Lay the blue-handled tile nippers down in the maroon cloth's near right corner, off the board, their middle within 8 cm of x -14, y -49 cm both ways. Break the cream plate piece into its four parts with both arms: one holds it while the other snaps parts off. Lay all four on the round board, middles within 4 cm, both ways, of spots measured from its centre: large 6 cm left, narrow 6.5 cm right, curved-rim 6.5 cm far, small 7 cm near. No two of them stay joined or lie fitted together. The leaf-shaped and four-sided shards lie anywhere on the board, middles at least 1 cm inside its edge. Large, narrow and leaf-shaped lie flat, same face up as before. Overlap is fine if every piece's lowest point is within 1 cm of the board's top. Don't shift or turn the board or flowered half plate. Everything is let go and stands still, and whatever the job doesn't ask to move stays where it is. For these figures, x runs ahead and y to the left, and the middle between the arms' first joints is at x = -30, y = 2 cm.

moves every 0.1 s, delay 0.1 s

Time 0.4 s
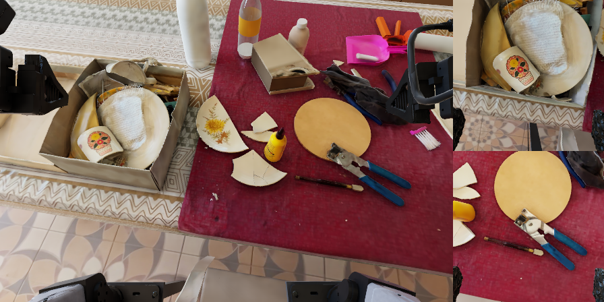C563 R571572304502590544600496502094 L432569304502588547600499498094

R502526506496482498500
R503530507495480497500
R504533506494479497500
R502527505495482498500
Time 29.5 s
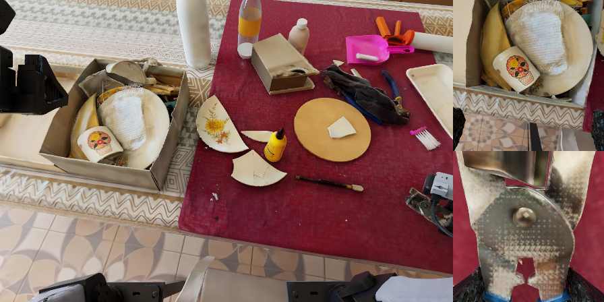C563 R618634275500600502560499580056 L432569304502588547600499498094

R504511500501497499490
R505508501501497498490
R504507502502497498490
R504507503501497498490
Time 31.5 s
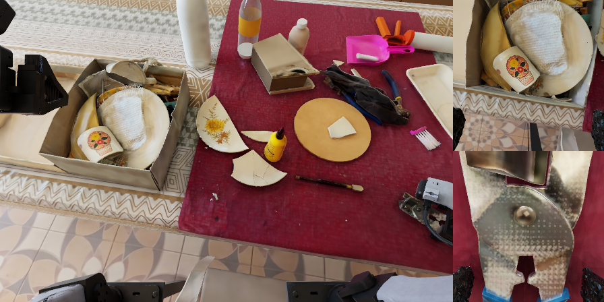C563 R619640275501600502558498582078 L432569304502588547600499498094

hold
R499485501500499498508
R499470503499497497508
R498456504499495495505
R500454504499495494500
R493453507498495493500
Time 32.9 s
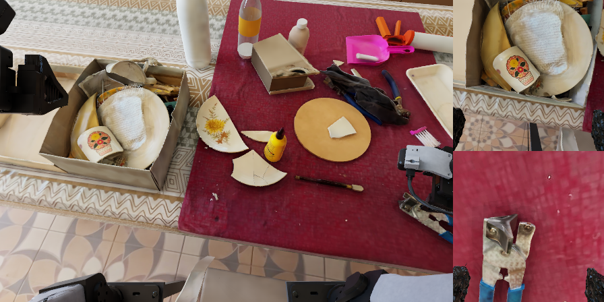C563 R606625290506600500544497590082 L432569304502588547600499498094

R484488518499506495500
R484491518499506496500 L511505498500498495493
R482494520498506496500 L523509496499497491493
R477496526497505496500 L533514495499495486500
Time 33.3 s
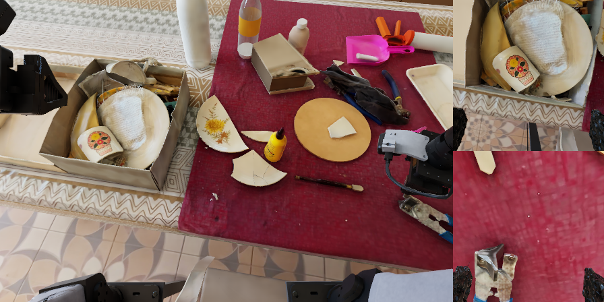C563 R598623298508600501544495590080 L433570304502589546600498499089

R482497519497504497500 L528507497501496488500
R484496518498506497494 L527505498502494487493
R483496520498506496494 L528505498503493486493
R477496527498505496500 L534509497502493483500
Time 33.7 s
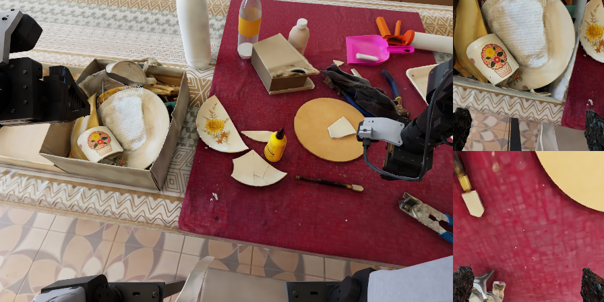C563 R590624306508600500544496590076 L441575302510590544599488503083

R481496521498504496500 L527505498502494486500
R483496519498505496500 L527504500503494486493
R482496520498505496500 L530505500503494485493
R478496527498504496500 L535509497502494483500
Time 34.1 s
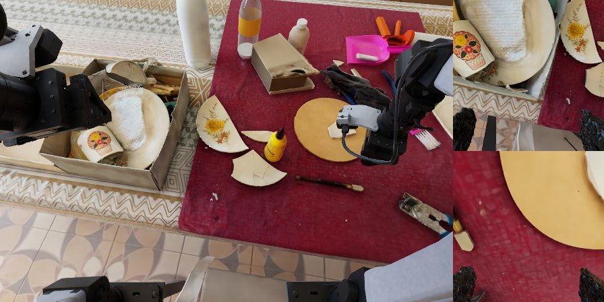C563 R582625314508600500543497590075 L449578300518588543597476509076

R482496519498503497500 L527504499503495486500
R483496519498504497494 L527503500503494485492
R482496519498505496494 L529504501503493484492
R476497527498504496500 L535508499502493482500
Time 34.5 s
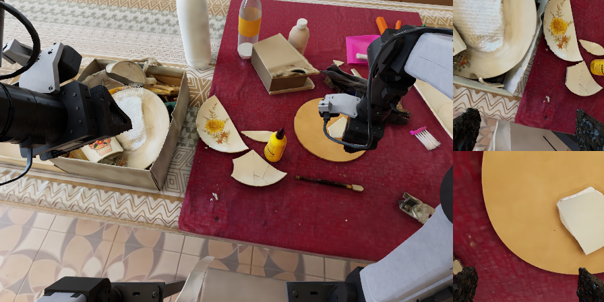C563 R574626323509600500543497590071 L457582298526586544593465514069

R480498519498503496500 L527503500502495486500
R481498517498504496500 L527501502502494485493
R482497518497504496500 L529502502503494484493
R478497526498504496500 L535507499502494482500
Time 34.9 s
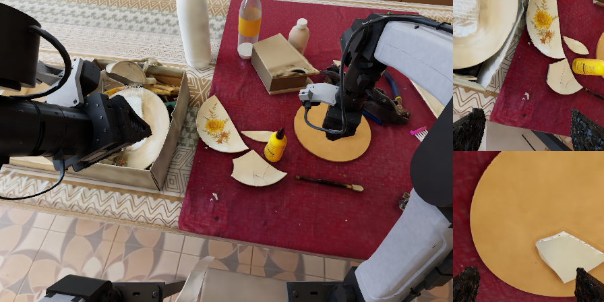C563 R566626331509600499542497591069 L465585297534583544587455520062

R483498519498503496500 L527503500502495485500
R480498514497503496493 L528500502503494484493
R478498513496503496493 L531501503503493483493
R474498519497502495500 L536505499502493482500
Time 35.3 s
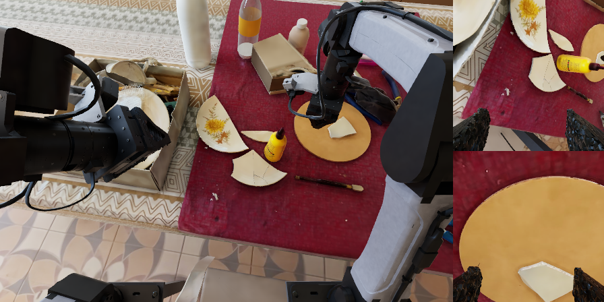C563 R558627340509600499542497591065 L473589296541579545580445525056

R466499513497500494500 L538505500502492480492
R463500505496499493500 L538503502503491479492
R467499501496500493500 L535502504503490480500
R467498497496499492500 L534500505504490480493
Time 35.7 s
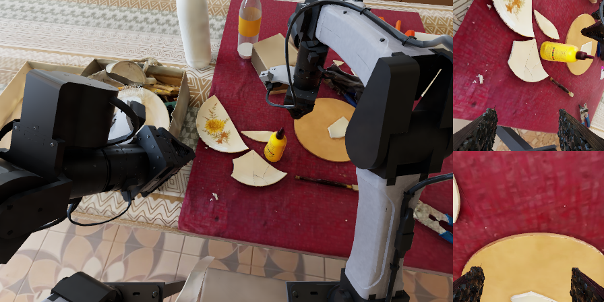C563 R545628346511599499538497592063 L485595292551574544569434530047

R467498493496498491500 L533499507504489480493
R466499489496497491500 L533499507504489480500
R478498490497499492500 L523493509505490484500
R480500487497498490500 L525494509505490483493
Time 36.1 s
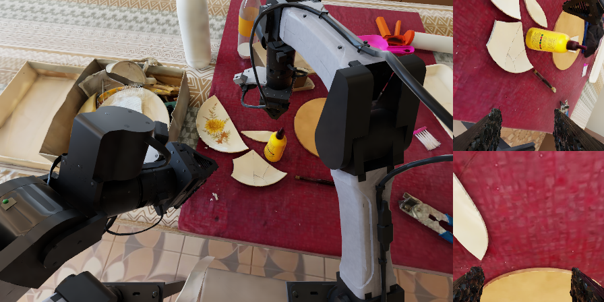C563 R531629346514599498532497595063 L495600290559567545557426536040

R478501486497496488500 L529497509505489481493
R481501488498496488500 L528500506504491483500
R480505482498494487500 L526507507504490483500
R485507477497493486500 L525512510505490483500
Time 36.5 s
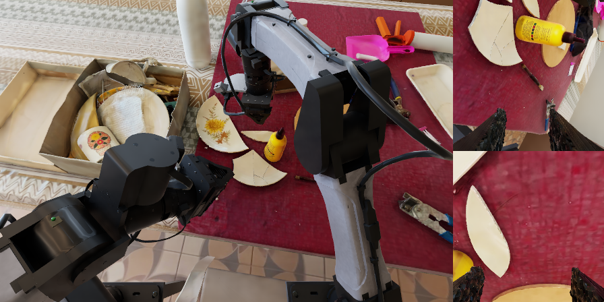C563 R521630343520598497526497597063 L503604288564560548545420539034

R496505483498496487500 L519510509505492487500
R504508485498497488500 L513512511505493489500
R510511486499497489500 L510511513507494489500
R512511487499498490500 L508513510506495491500
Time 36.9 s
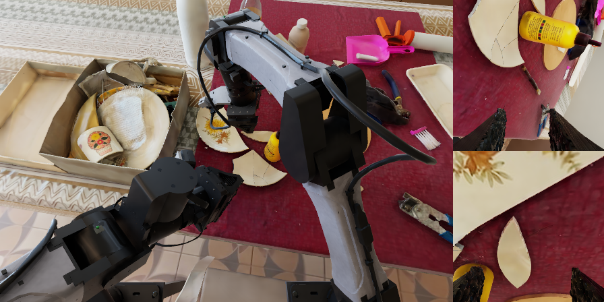C563 R516633337527596496518499598063 L507612289565556551537417542034

R512507496503499493500 L506520507505497493500
R507500504506499496500 L507515509507497492500
R508498505507499497500 L506516509507498493500
R506492506507499497500 L505506508507498493500
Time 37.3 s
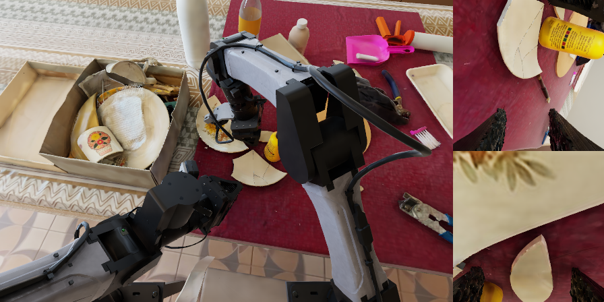C563 R519640333533594491517503598063 L507625289565556551536418544034

R507493506506499497500 L506498509508498492500
R508495506505499497500 L506496509508498492500
R508496506505500498500 L503502507506498494500
R508497505505499498500 L502503506506498496500
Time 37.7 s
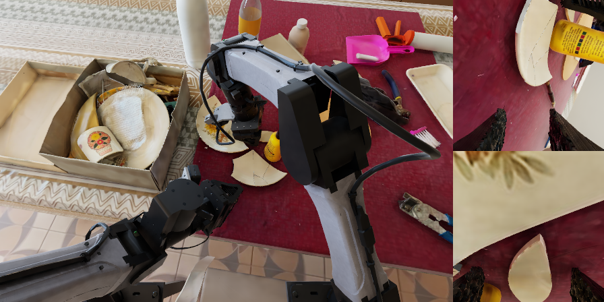C563 R520640333533594493517501599063 L508630289566554552534416543034

R508497505504499497500 L502499507506498495500
R508498505504499497500 L502497507506498495500
R509499505503499497500 L501499506505498496500
R509500505503499497500 L500499505505499496500
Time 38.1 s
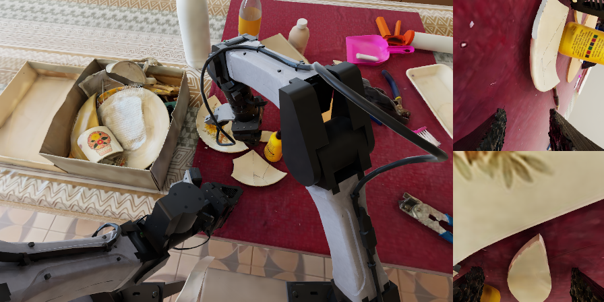C563 R520641333533594494517500599063 L508633290566553553533416543034

R510500505503499497500 L500500505505499497500
R510500505503500497500 L500498503504499497500
R509500505503500497500 L501495504504499497500
R509500505503500497500 L500493503504499497500
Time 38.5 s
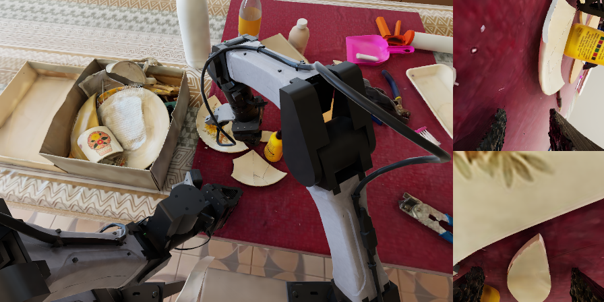C563 R520641333532594495516500599063 L508635290567552553532415542034

R509500505503500497500 L500495503504499498500
R509500505502500497500 L499496502503499498500
R509500504502500497500 L499497502503499499500
R509500504502500497500 L498497502503499499500
